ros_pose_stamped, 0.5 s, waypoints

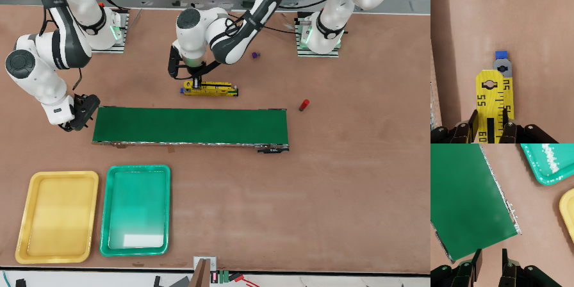R 494 -447 162, 1 0 -100, 91 -43 0, 30. L 296 -44 103, 0 3 -100, -100 4 0, 34. Camera 865 19 1036, -32 1 -95, -1 100 1
right_pose: {position: {x: 0.4943, y: -0.4472, z: 0.1616}, orientation: {x: 0.844, y: 0.536, z: 0.002, w: 0.001}}
right_gripper: {position: 0.0298}
left_pose: {position: {x: 0.2964, y: -0.0443, z: 0.1032}, orientation: {x: -0.691, y: 0.723, z: 0.011, w: 0.009}}
left_gripper: {position: 0.0338}

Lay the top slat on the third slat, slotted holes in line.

right_pose: {position: {x: 0.4945, y: -0.4471, z: 0.1617}, orientation: {x: 0.844, y: 0.536, z: 0.002, w: 0.001}}
left_pose: {position: {x: 0.3079, y: -0.0540, z: 0.0762}, orientation: {x: -0.708, y: 0.706, z: 0.002, w: 0.005}}
left_gripper: {position: 0.0000}
